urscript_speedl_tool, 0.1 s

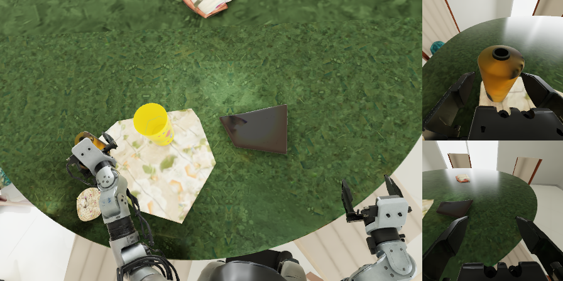R 255 707 115, -8 26 96, 100 2 8, 82. L -419 792 248, -58 36 73, 78 1 62, 81. Camera 866, -11 95 30, 99 11 0

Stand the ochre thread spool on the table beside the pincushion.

speedl(in_tool([0.000, 0.000, 0.000, 0.00, 0.00, 0.00]), a=5) # right
rq_move(0) # right
speedl(in_tool([0.000, 0.000, 0.000, 0.00, 0.00, 0.00]), a=5) # left
rq_move(127) # left
